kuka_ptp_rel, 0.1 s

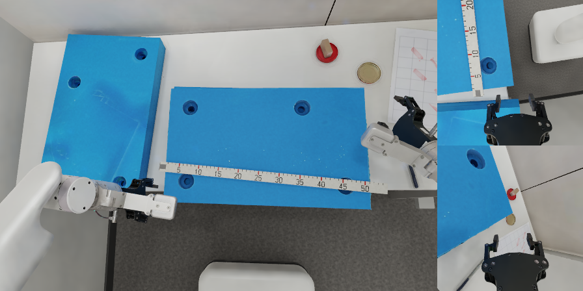R joints 78 52 -96 -71 27 16 17, 664 -312 188, 75 16 -64, 66 -31 68, 62. L joints -104 43 129 -74 -40 7 -62, 472 250 163, -3 -26 -97, -99 12 0, 62. Camera 460 4 894, 19 11 -98, 0 -99 -11

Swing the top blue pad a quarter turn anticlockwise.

R: PTP_REL {A1 0.09, A2 -0.06, A3 -0.05, A4 -0.09, A5 -0.04, A6 0.10, A7 0.00}
R: GRIP(62.1)
L: PTP_REL {A1 0.01, A2 0.02, A3 -0.03, A4 0.07, A5 0.00, A6 -0.01, A7 -0.03}
